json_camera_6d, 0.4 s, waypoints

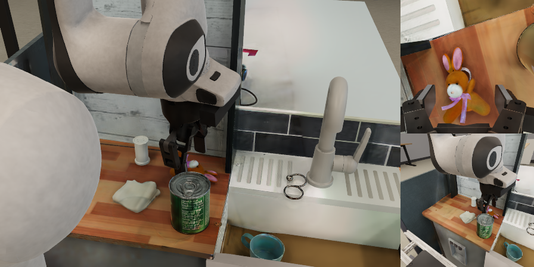R -16 44 758, 7 76 65, -46 60 -65, 62. Camera 639, 0 -84 -54
{"arm": {"position": [-0.016, 0.044, 0.758], "rotation": [0.885, 0.250, -0.393, -0.460, 0.600, -0.654], "gripper": 0.062}}

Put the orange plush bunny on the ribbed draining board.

{"arm": {"position": [-0.011, 0.060, 0.782], "rotation": [0.891, 0.242, -0.384, -0.448, 0.608, -0.655], "gripper": 0.062}}
